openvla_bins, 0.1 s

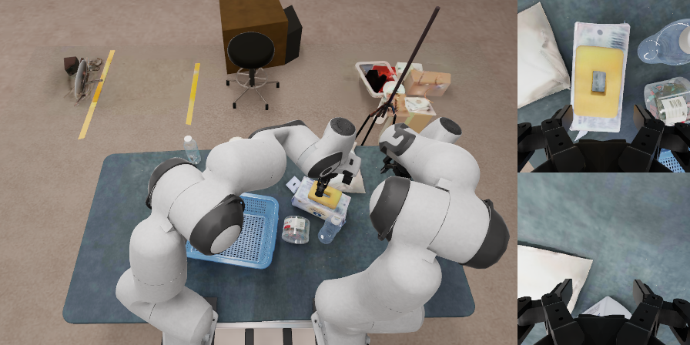R 475 29 1158, -17 49 86, 30 85 -42, 70. L 223 44 1118, 0 51 86, -38 80 -47, 70. Camera 1174, 0 -50 -87

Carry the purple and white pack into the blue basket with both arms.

118 126 117 128 128 128 211 120 127 128 122 116 110 210
